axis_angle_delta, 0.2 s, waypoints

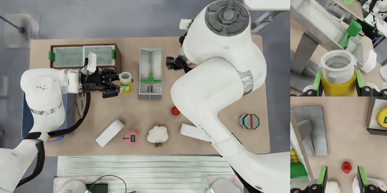R 601 -131 243, 0 0 -100, -10 -100 0, 45. L 566 82 180, 0 -96 -29, -82 -17 55, 47. Camera 457 -1 845, 8 1 -100, -2 -100 -1

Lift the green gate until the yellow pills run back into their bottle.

right position: -1.5 5.7 2.1; rotation: -0.04 0.22 -0.98 1.3; gripper: 4.4
left position: -0.8 -0.2 -3.2; rotation: 0.01 -0.98 -0.20 15.3; gripper: 0.8
